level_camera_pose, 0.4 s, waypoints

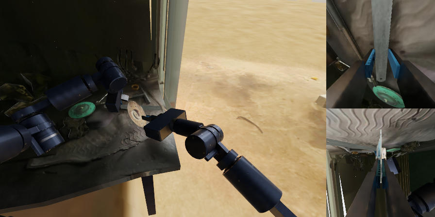R -75 466 478, -74 33 59, -65 -10 -76, 3. L -226 527 630, -7 92 38, -4 37 -93, 25. Base. Head 14 41. Camera 563, 0 66 76, 100 0 0
R481616370426533559435490424003 L444632407493592538496537407025 B500500500 E500500

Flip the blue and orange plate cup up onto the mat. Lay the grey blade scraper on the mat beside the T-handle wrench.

R481620370428539558435432466000 L444635408493592538495537407000 E500499
